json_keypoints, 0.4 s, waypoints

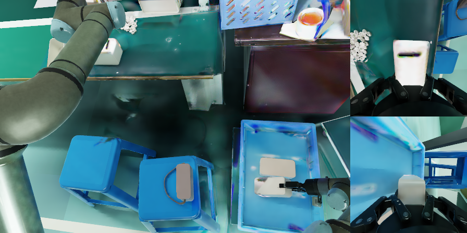R 371 -287 221, 4 80 -60, 4 60 80, 71. L 800 537 848, 3 22 -97, -100 7 -2, 74. Camera 157 -12 1584, 40 21 -89, 8 -98 -20
{"right": {"points": [366.3, -382.5, 292.5, 369.2, -313.7, 184.2, 372.5, -259.4, 257.0]}, "left": {"points": [796.6, 510.0, 964.9, 753.7, 540.0, 847.2, 847.2, 533.6, 848.7]}}

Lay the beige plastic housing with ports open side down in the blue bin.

{"right": {"points": [366.0, -385.4, 286.4, 368.7, -321.6, 171.4, 372.5, -257.2, 257.6]}, "left": {"points": [790.1, 496.0, 994.2, 765.6, 524.5, 877.2, 818.3, 520.6, 877.1]}}
